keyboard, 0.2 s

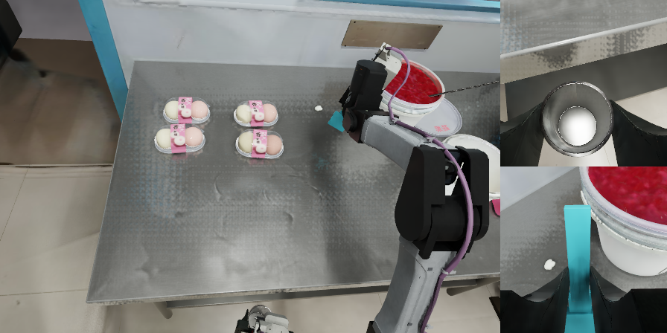R 350 532 625, 43 28 86, 87 14 -48, 20. L 102 733 103, 18 30 94, 98 1 -19, 59. Camera 698, 9 82 57, 99 -11 0

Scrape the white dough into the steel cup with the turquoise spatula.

R> a6 f1 w26 i4 q2 l3 x20 L> x19
